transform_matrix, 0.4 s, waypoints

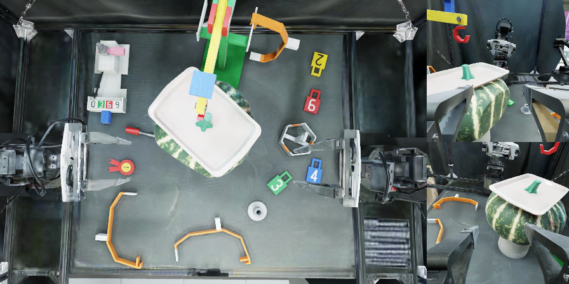R 1 -178 278, 0 99 -12, 99 2 14, 58. L 10 172 296, 2 -100 1, -100 -2 2, 63. Camera 0 -2 853, 9 0 -100, 1 -100 0
right matrix: -0.143 0.990 -0.004 0.001 0.123 0.022 0.992 -0.178 0.982 0.142 -0.125 0.278; gripper: 0.058
left matrix: 0.015 -1.000 0.018 0.010 0.008 -0.017 -1.000 0.172 1.000 0.015 0.008 0.296; gripper: 0.063

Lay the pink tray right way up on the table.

right matrix: -0.466 0.877 0.115 0.013 0.329 0.051 0.943 -0.177 0.821 0.477 -0.312 0.283; gripper: 0.041
